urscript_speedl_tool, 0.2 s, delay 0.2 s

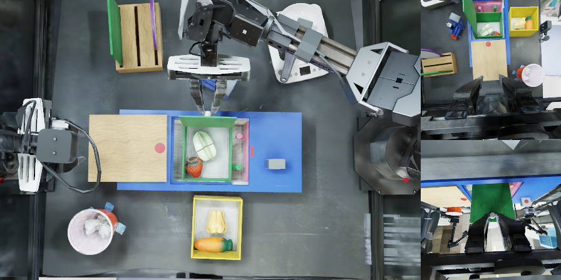R 0 662 99, -2 74 -67, 100 -1 -3, 13. L -241 624 24, 48 88 -1, -2 1 -100, 35. Camera 848, 1 100 6, 100 -1 0

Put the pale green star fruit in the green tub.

speedl(in_tool([-0.069, 0.001, 0.066, 0.01, 0.67, 0.01]), a=5) # right
rq_move(255) # right
speedl(in_tool([0.002, 0.000, -0.003, 0.00, 0.00, 0.00]), a=5) # left
rq_move(110) # left
